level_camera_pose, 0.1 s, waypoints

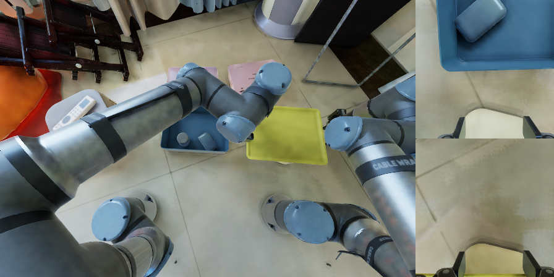R 466 601 208, 0 100 0, -8 0 -100, 63. L 143 604 237, -1 100 0, 8 0 100, 64. Camera 766, 0 95 31, 100 0 0
R616650302500600500492500400063 L536651309499600500508500600064

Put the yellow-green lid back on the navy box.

R609644304500600500492500400063 L530645310500600500508500600063
